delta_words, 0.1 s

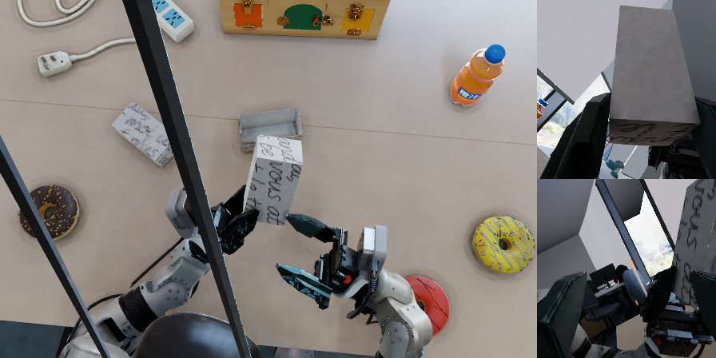R 26 665 118, -82 -45 37, 15 45 88, 73. L -18 696 182, 62 -68 40, -9 -56 -82, 52. Camera 917, 0 96 29, 100 0 0

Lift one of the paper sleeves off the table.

R right 4 down 4 away 11 tipnear 2 cw 2 tipright 1 open 1 L left 5 up 11 near 18 tipaway 2 cw 3 tipright 5 close 4
